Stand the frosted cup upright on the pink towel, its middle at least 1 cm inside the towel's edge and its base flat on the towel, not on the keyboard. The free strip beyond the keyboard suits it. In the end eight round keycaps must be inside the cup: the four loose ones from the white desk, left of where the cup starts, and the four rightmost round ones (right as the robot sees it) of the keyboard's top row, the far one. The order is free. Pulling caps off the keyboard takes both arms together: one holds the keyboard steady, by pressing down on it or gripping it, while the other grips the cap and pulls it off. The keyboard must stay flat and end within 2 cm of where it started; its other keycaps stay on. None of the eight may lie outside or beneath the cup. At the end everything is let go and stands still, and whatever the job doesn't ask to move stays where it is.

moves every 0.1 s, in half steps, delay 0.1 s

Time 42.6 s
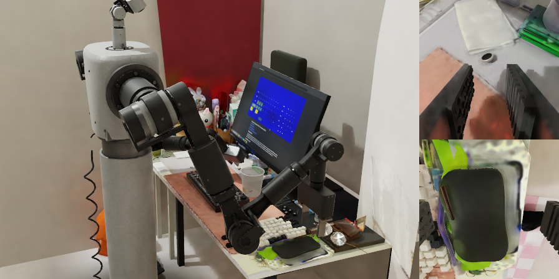C521 R577706592500600500537500407080e517686559 L526717747537568564587499451023e430694744

L509514516503494499500
L500504504
hold
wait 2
L513510522
L523518544
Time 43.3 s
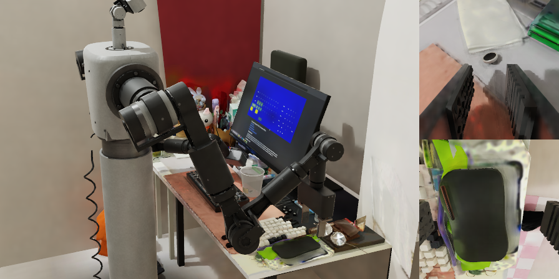C521 R577706592500600500537500407080e517686559 L528720750535567565588500453024e430694744

L520518542
L515518534
L508514518
L503510508
L501504503
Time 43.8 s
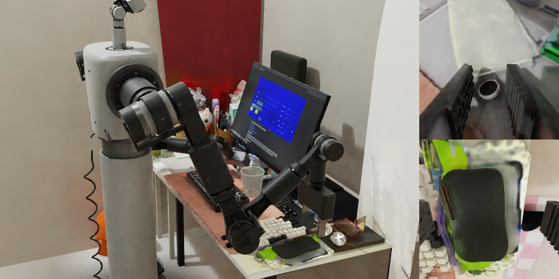C521 R577706592500600500537500407080e517686559 L531724757535567565588500453024e431694748

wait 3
L499502502
L499504502
L499504502498500499488
L500502500498500499488
L500500500500500500495
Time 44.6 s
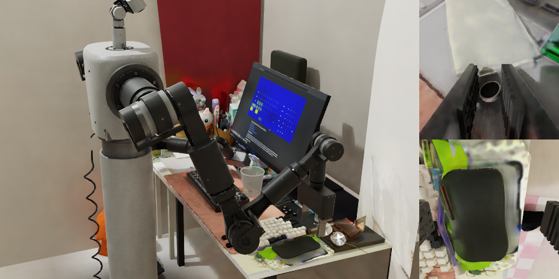C521 R577706592500600500537500407080e517686559 L531725757535567565588499453015e431694748

hold
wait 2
L490488483500500500506
L481474467
L481474460
L483478461
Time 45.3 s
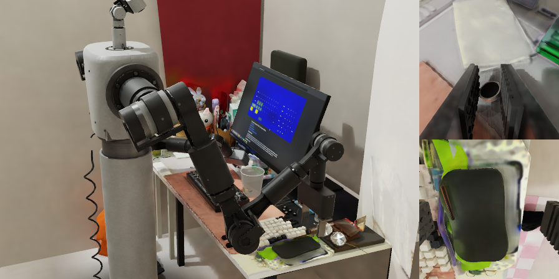C521 R577706592500600500537500407080e517686559 L529720753535567565589499454015e431694747

L490488477
L497498490
hold
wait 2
L497488490497514503500
L495476481493526508500
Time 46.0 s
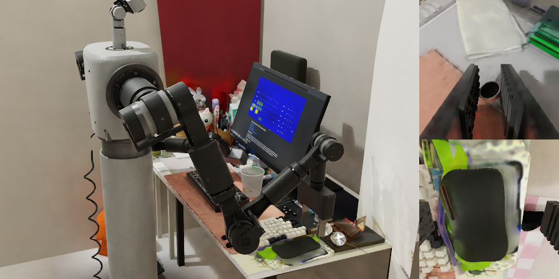C521 R577706592500600500537500407080e517686559 L527717749538568563586499449015e430694746

L487458467488544514500
L484444455484560519500
L485434445481564520500e499500513
L488428437480566522500e520492493
L505434412480552524500
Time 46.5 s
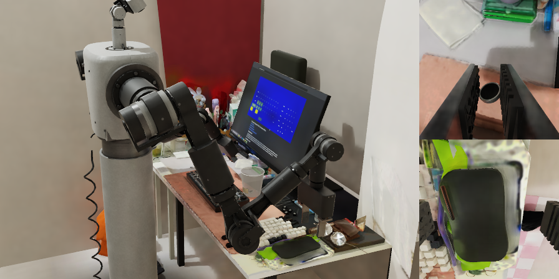C521 R577706592500600500537500407080e517686559 L522705735546585527545503411015e432693748

L524436396481538525500
L544448384486516520500
L558462381490496515500
L557474383492492514500
L553480388495490513500e594420471
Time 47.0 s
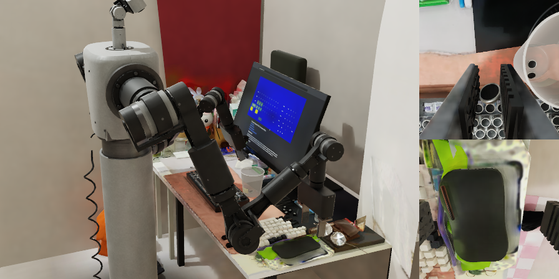C521 R577706592500600500537500407080e517686559 L532695706531594511534500406015e450682734

L539516423496494509500e566446513
L533544472503498503500
L514572491
L507584499
L501572503e491512529
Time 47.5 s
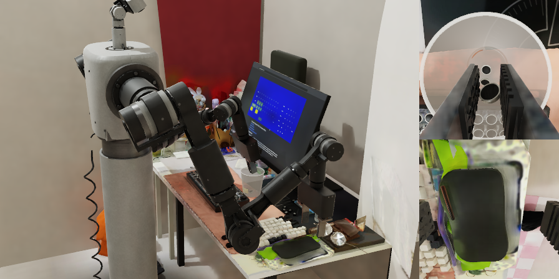C521 R577706592500600500537500407080e517686559 L540706694527596509537498407015e458675731

L500556504e497508529
L503526508502500501514
L499504504499500502508
hold
hold
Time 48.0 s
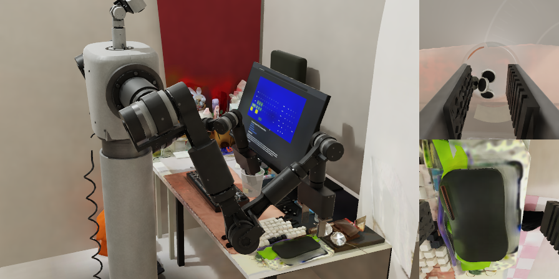C521 R577706592500600500537500407080e517686559 L540715695526596510537499407024e457677735

hold
hold
R481496516501494498460 L498476499
R465492533502488494460 L496450499
R438486557500476506460 L495418496
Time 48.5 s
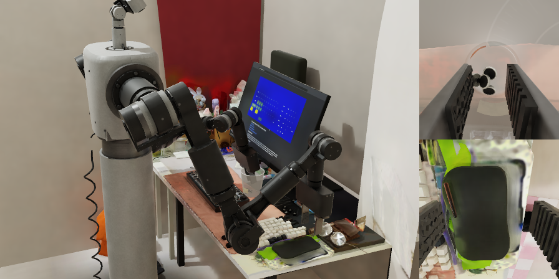C521 R574706595502600501541500409045e517686562 L539710695525596510538500407024e458676736

R414480576494468519474 L491396496501504498500
R414478591493468517488 L479426515499524497500e516486541
R413480599496466511500e505488553 L467464534497542497500e496508580
R417484607499468504500e496490554 L453502565500560496500
R425486608497472497500 L440526580500574496500
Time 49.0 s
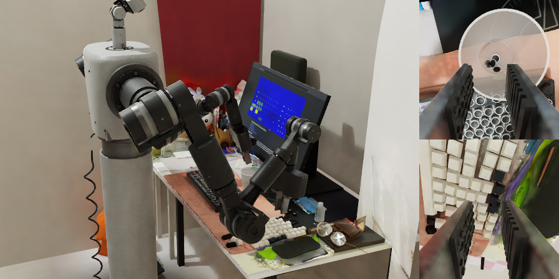C521 R551701618490599494566502425020e514685573 L532693700530596499506497400024e458674747

R429492614501476492500 L436538584501574498500
R433494620505478487500 L440540581501574498500e425530608
R433496620509478482500 L447540574500574500477e431522587
R432498622513478479500e471496546 L453540559499574504477
R432498622515480478500e474496537 L466538549499574497494
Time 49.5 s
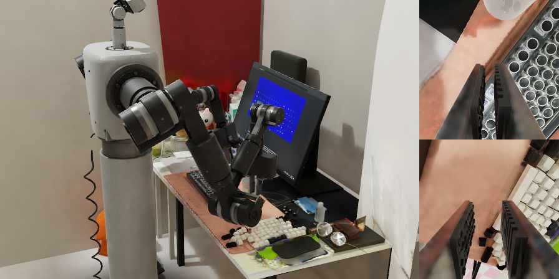C521 R533700649505600499579495439019e507684589 L516704716521595477434496425000e443680775

R436498619520478478500 L477538542499572491500
R437500619526478478500 L480540535500558494500e468498543
R440504618530478480500 L484540528501546498500e477502519
R460510596532482485500e488512482 L492536510498524499500
R479516574534486490500e501516460 L498536506
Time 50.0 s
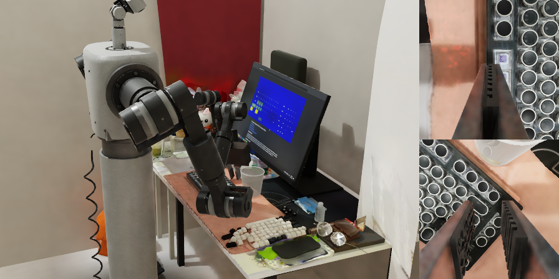C521 R519700682523593528588493453019e499685594 L512713723512594467406500466000e436678788

R506532561516492493500 L497522503
R519542559 L497506501
R515540543
R510538519e516496493 Le499508487
R504524506e517498490 Le499508487
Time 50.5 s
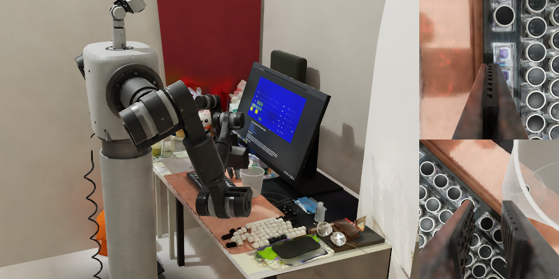C521 R521709695524590536589494455019e499685593 L512716724512594468406500466000e435679788

R504506500
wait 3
L500502500
L498506499
L498508499
L498508499
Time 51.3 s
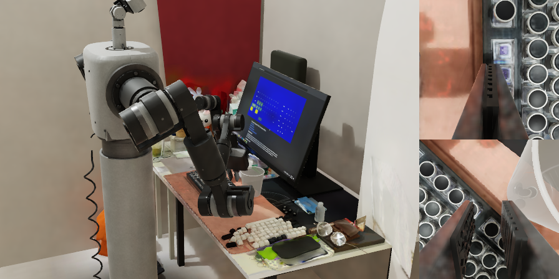C521 R522710695524590535589494456019e500685593 L512716724512594468406500466000e434680787

L498508499
L496508499
L496508500
L497508501e494510487
L500508500e495510485
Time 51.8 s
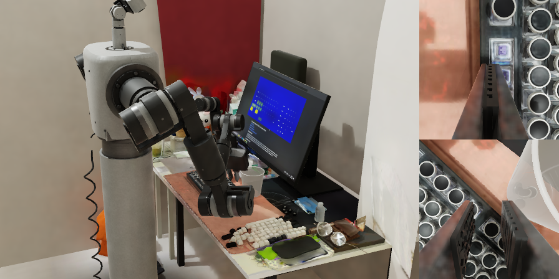C521 R522710695524590535589494456019e500685593 L511718723512594467406501466000e433681787

L501506498
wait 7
L498502499
R502510494503502499500 L498500499
R504522491
R503530488
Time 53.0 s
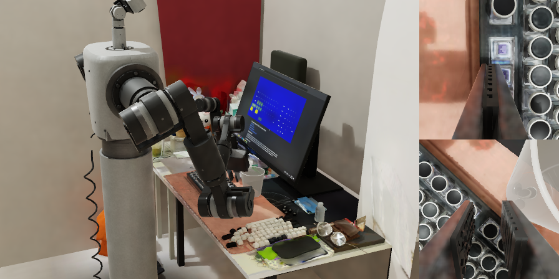C521 R523712694525590536589494455019e500686591 L512718723513594467406501466000e432682785

R502530490
R500524494e511500487
R500518496e514496491
R503508497
hold
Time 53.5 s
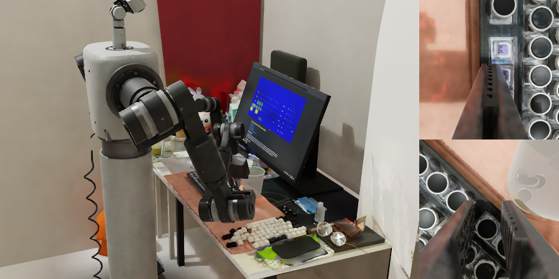C521 R523717693525590536589493454019e501687588 L512718723513594467406501466000e432682785

hold
hold
R500500500498502499488
R500500500498502499488
R499490502500500500494
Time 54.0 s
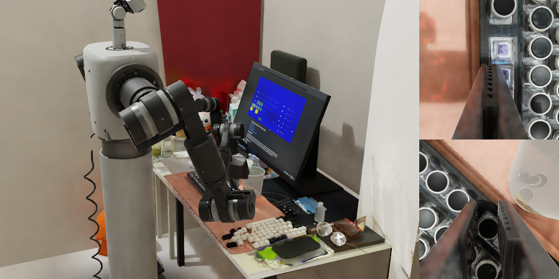C521 R523717693526590536589493454014e501686588 L512718723513594467406501466000e432682785

R500480500500500500494
R498472499500500500494
R496468500e520486510
R497480501e517490505 L500502500
R504494500
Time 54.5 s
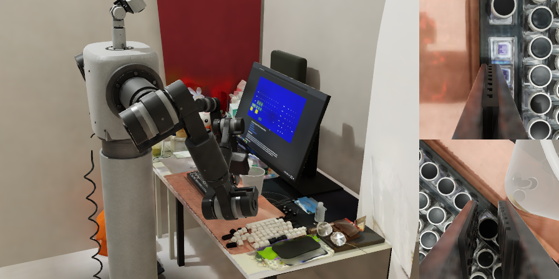C521 R523712692525590536589493454014e503685589 L512718723513594467406501466000e432682785

R503500499
hold
R487482495499510502490
R476464490499518504490
R471446493498526506490
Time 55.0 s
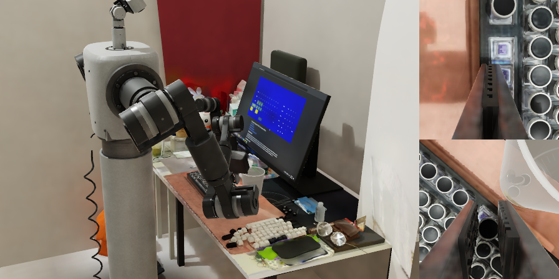C521 R521709690527591533585494448014e504683592 L512718723513594467406501466000e432682785

R473436491497534507490
R519440506497546512490e511462565
R564448517497558514490e527446573
R591462521496558511490
R594478524497554512490
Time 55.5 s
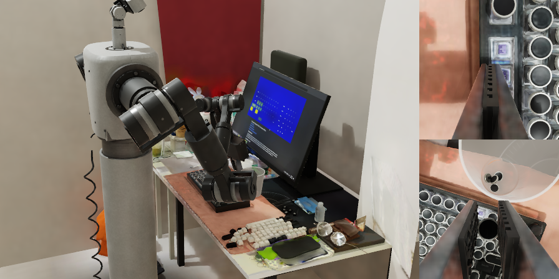C521 R530696691528595516553499415014e504677605 L512718723513594467406501466000e432682785

R566518518497534507490
R536552512499516504490e520490497
R518574503499508504490e517506479 L500500500
R517580496
R506568496
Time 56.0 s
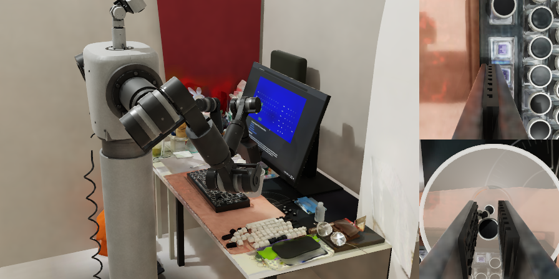C521 R540708695526596511537501407014e507672609 L512718723513594467406501466000e432682785

R501552496
R499524497498500499514e515498489
R499504497498502499506e523492492
R505498498
hold
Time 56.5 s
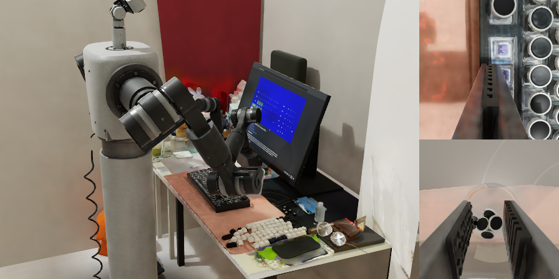C521 R541714695526596511537500407020e508673607 L512718723513594467406501466000e432682785

hold
hold
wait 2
R498472499
R496446499
R492416499503496499500 L499500502
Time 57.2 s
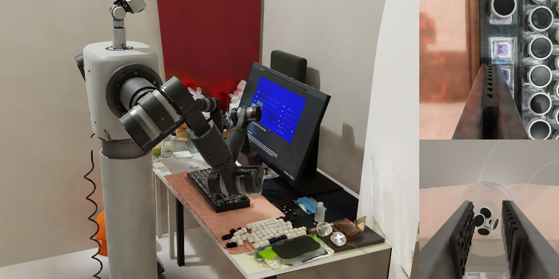C521 R540710693526596509536499407020e509673607 L512718723513594467406501466000e432682785

R486394497
R461434489504480495500e527490487
R435480480506464491500e520516456
R424526463503448486500
R413554463505434483500
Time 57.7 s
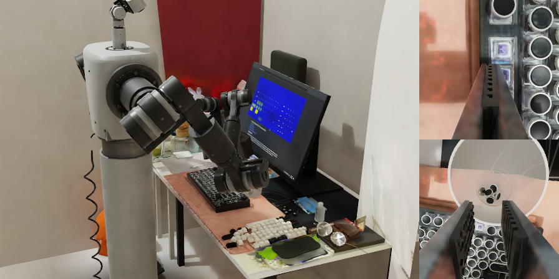C521 R527697690527594520560500420020e514672601 L512718723513594467406501466000e432682785

R459566477504436484500
R509566495503440486500
R527558496502464490500
R524554494500486496500
R512530498498494499500
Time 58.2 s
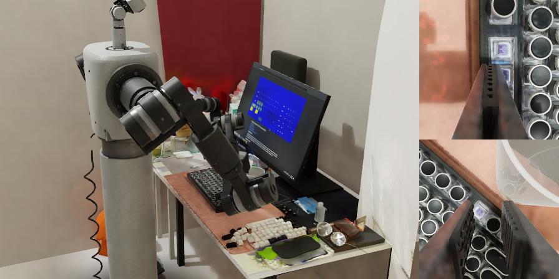C521 R524712689525590536588494453020e518678584 L512718723513594467406501466000e432682785

R503510497
hold
hold
R499508497
R500518496
R500518496
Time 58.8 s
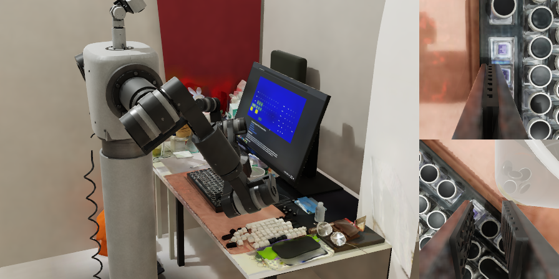C521 R524715688525590536589494454020e518679582 L512718723513594467406501466000e432682785

R501516498
R501510498
L500502500
hold
hold
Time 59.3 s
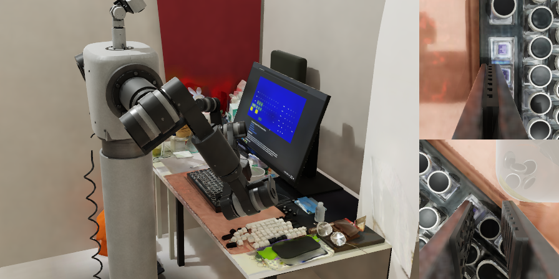C521 R524717688525590535589494454020e517679581 L512718723513594467406501466000e432682785

hold
R500500500501498498488
R500498500501498498488
R500490500500500500494
R500480500500500500494
R498472499500500500494
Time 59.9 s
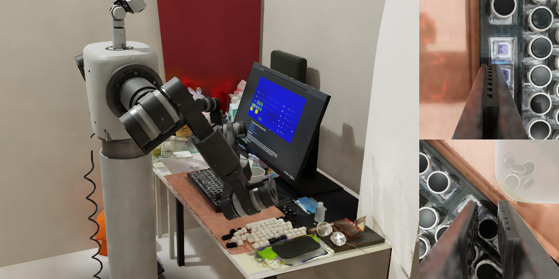C521 R524716687525590535589493455014e518679581 L512718723513593467406501466000e432682785

R496468500
R497478501
R499492502
hold
hold
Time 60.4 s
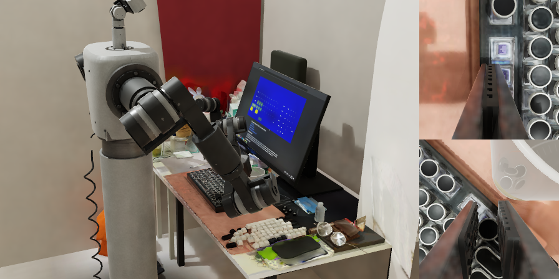C521 R524713686525590535589493454014e518678583 L512718723513593467406501466000e432682785

R492474499499514502490
R483452493498530506490
R488430502498546510490
R499418508497558514490
R543434532499560514490
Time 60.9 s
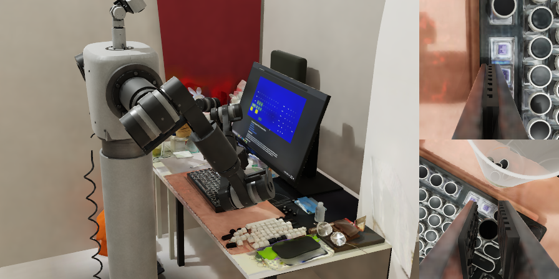C521 R523700684528593522568497426014e516675594 L512718723513593467406501466000e432682785

R588456550499560513490
R577500539498544510490
R555536530499526508490e509476525
R531570514499514504490e505498498
R516584504
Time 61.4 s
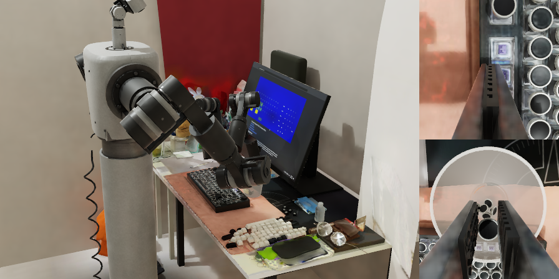C521 R540702695527596512538501407014e514669607 L512718723513593467406501466000e432682785

R503576499
R503562497
R501530498497500501514
R499506497497500501506
Re512494496
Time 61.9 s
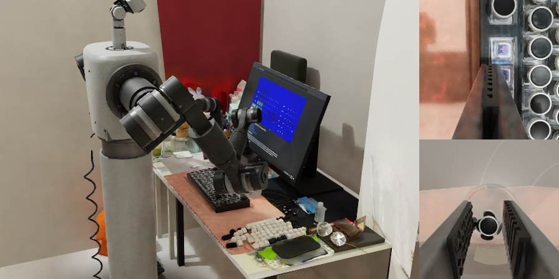C521 R541715694526596511537500407022e513671605 L512718723513593467406501466000e432682785

Re511496494
hold
L500502500
hold
R496478499
R497456497
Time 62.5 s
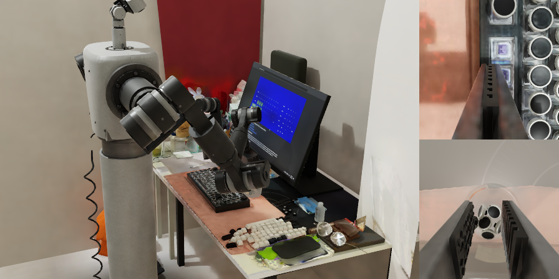C521 R540713694526596510537500407020e514670605 L512718723513593467406501466000e432682785

R496424499
R493400497
R475422488504484495500
R455450478505470493500
R430492455504454489500e522526433
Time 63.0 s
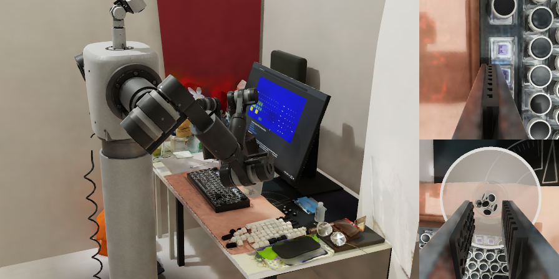C521 R534694691527595515547500412020e518668602 L512718723513593467406501466000e432682785

R414520440506440485500e521538405
R440544446504442484500
R467554463503448486500
R508562486502458490500 L499500502
R541570506501466492500
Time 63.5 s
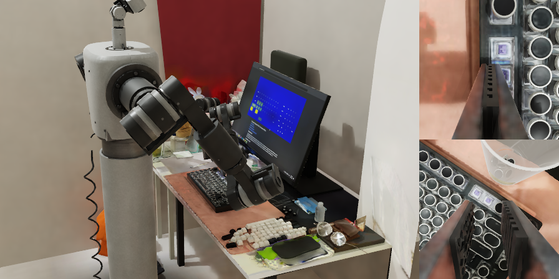C521 R521704682526590534585495448020e523674584 L512718723513593467406501466000e432682785

R537560504500482496500
R520548497
R507526499e506496490
R499508497e510492497
hold
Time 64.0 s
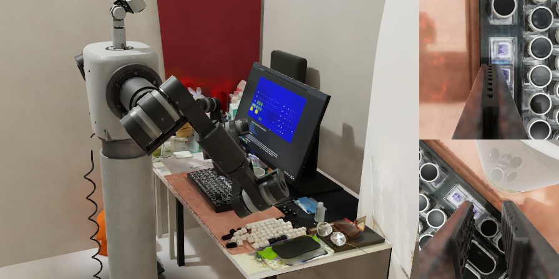C521 R526714683525590536589493455020e525675577 L512718723513593467406501466000e432682785

hold
hold
R501510498
R501518498
R500518496
R499516497
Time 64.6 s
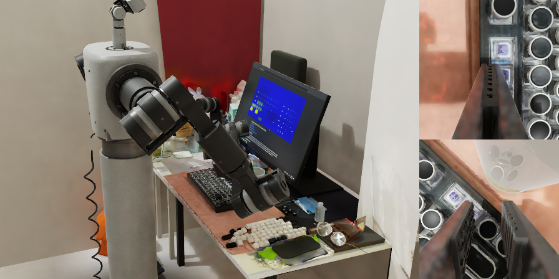C521 R526716683525590536589494455020e525675576 L512718723513593467406501466000e432682785

R500508500
hold
hold
hold
R500500500498502499488
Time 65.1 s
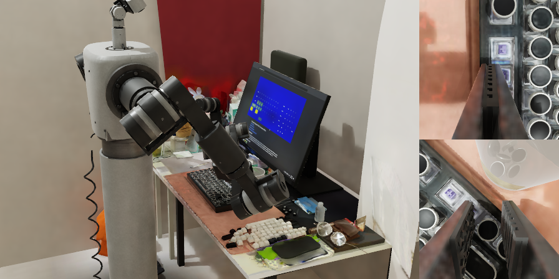C521 R526717683525590536589494454020e525675575 L512718723513593467406501466000e432682785

R500500500498502499488
R500490500500500500494
R498480499500500500494
R498472499500500500494
R496468499
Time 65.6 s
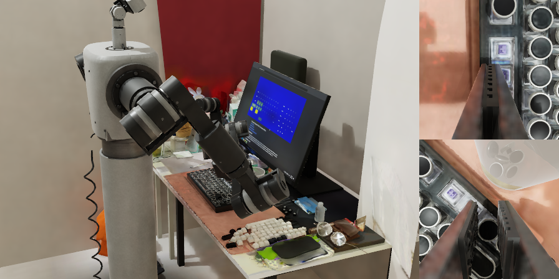C521 R526714683525590535589493454014e526674576 L512718723513593467406501466000e432682785

R500480500
R501494503e509490504
Re507492503
hold
hold
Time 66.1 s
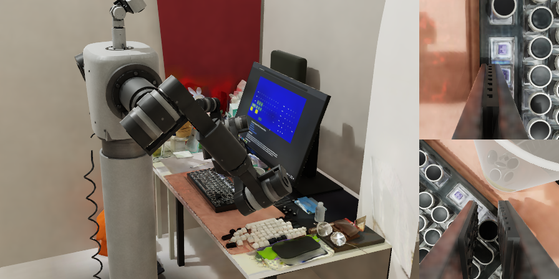C521 R526711683525590536589493454014e527673578 L512718723513593467406501466000e432682785

hold
R490476498499516504490
R482452497498532506490
R485430511498544510490
R493420519497556514490
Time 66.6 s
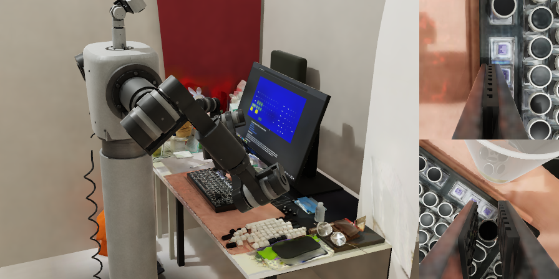C521 R524704681528592526576496435014e525671586 L512718723513593467406501466000e432682785

R538434545497560514490
R579456566497560514490
R571500554498546510490
R548536541500528506490
R528568517499512504490
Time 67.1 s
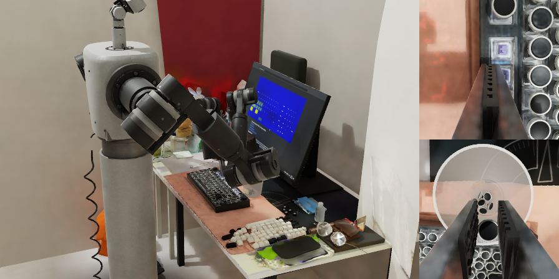C521 R539699692527596511538499408014e521665604 L512718723513593467406501466000e432682785

R509588506
R503578499
R501560496
R501530496497500501514
R499508497497500501506
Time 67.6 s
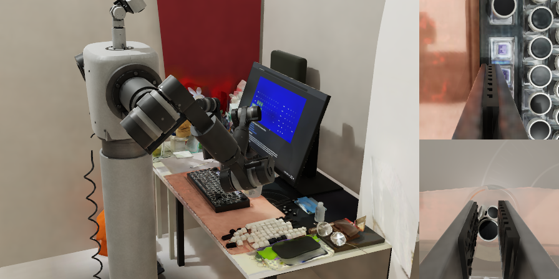C521 R540715694526596511537500407022e518669603 L512718723513593467406501466000e432682785

Re512492498 L500502500
Re512492496
hold
hold
hold
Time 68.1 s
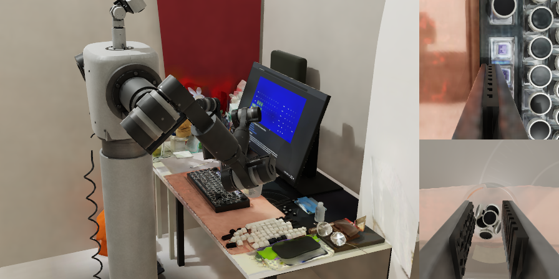C521 R540715694526596510538500407020e519667604 L512718723513593467406501466000e432682785

hold
R498476499
R494452498
R493418497
R491394496
R472416478505480493500
R451446457506460490500 L499500502
